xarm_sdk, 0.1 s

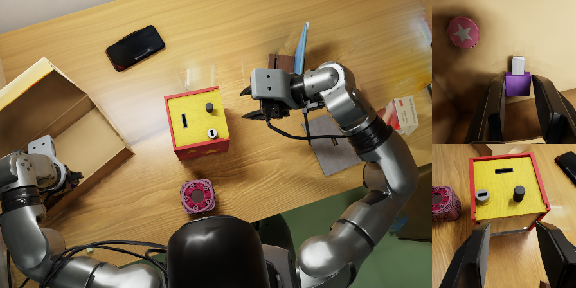R 305 -80 195, 7 78 -62, 100 -10 0, 36. L 238 315 21, 0 -2 -100, 27 -96 2, 21. Camera 97 10 942, 19 -3 -98, -15 -99 0
right.set_servo_cartesian([304.9, -79.9, 194.6, -179.8, -51.6, 84.4])
right.set_gripper_position(376)
left.set_servo_cartesian([237.6, 315.0, 20.6, 178.6, 0.3, 15.5])
left.set_gripper_position(219)

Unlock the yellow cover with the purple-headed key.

right.set_servo_cartesian([305.0, -80.0, 194.6, -179.8, -51.6, 84.4])
right.set_gripper_position(370)
left.set_servo_cartesian([248.7, 315.6, 23.4, 179.5, -0.4, 7.5])
left.set_gripper_position(0)
